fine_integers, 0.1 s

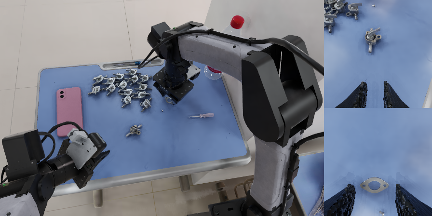R 359 -84 20, -2 -1 -100, -79 -62 3, 44. L 209 125 54, 41 -72 -56, -86 -50 1, 20. Camera 32 56 634, 43 -16 -89, -18 -98 9
35877,-8374,1997,28038,-13633,-244,4423,20923,12546,5438,21013,-11999,11071,2004

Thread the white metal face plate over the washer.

36102,-8314,1616,28177,-13554,-151,4532,20897,12517,5410,21012,-11996,11069,1996
